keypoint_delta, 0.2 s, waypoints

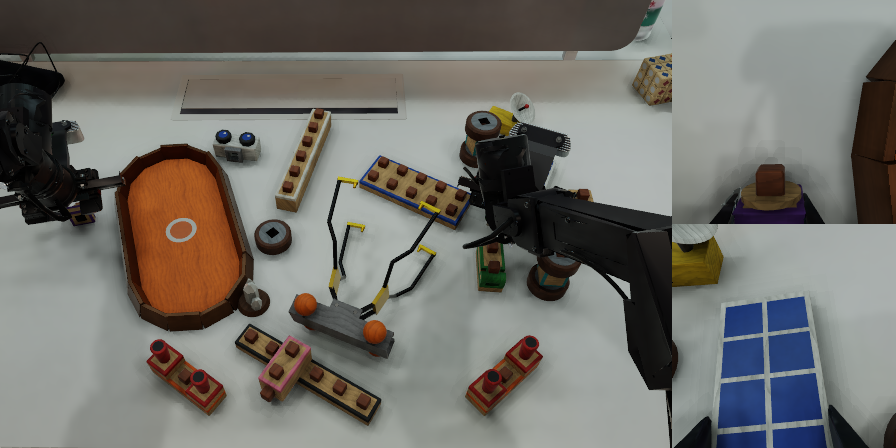R 263 680 583, 36 60 71, 89 0 -46, 57. L -380 671 545, -9 92 38, 97 0 23, 31. Camera 698, -1 79 61, 100 2 0

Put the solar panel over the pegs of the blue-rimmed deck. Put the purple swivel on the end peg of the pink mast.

R500489500510501494489501505 L500490499489500497512500503
